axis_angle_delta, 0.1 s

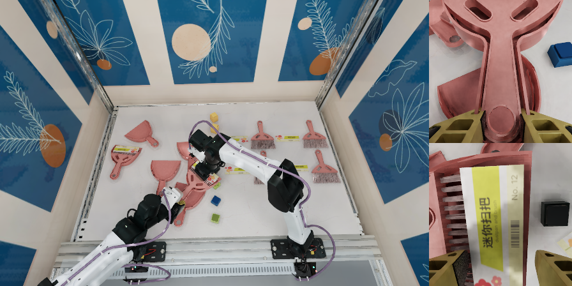R 285 39 106, 9 19 -98, 73 -68 -7, 53. L 178 150 71, 61 -56 -56, -68 -73 0, 23. Camera -140 6 974, 55 0 -84, -2 -100 -1

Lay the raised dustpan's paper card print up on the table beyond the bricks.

right position: 0.0 0.4 0.1; rotation: 0.86 -0.45 0.23 0.8; gripper: 5.4
left position: -0.1 -0.2 0.1; rotation: -0.33 0.13 -0.94 0.7; gripper: 0.0
